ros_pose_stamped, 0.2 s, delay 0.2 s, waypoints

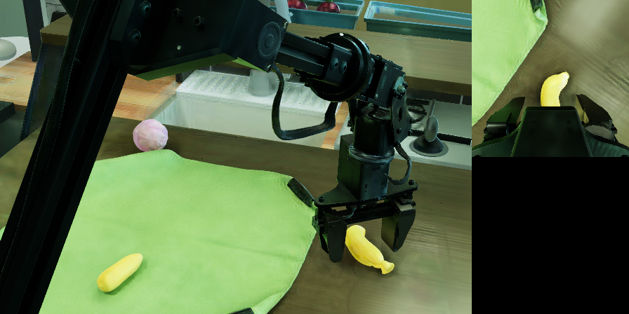R 378 -134 19, 0 0 -100, 61 -79 0, 55. Camera -151 -199 404, 82 29 -49, 34 -94 0
pose: {position: {x: 0.3782, y: -0.1344, z: 0.0192}, orientation: {x: 0.947, y: 0.322, z: 0.002, w: 0.001}}
gripper: {position: 0.0548}

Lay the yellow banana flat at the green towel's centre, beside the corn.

pose: {position: {x: 0.3782, y: -0.1344, z: 0.0171}, orientation: {x: 0.948, y: 0.318, z: -0.003, w: -0.004}}
gripper: {position: 0.0132}
